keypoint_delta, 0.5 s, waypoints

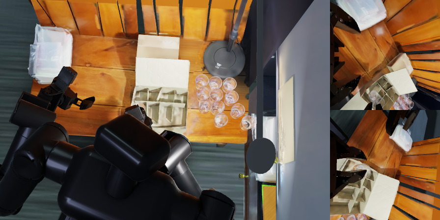R -117 1468 318, -26 71 65, 93 0 37, 5. L -299 1460 407, 36 82 44, 78 0 -63, 82. Camera 1620, 0 98 22, 100 0 0

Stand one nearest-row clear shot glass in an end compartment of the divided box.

R499524506504498504495499500
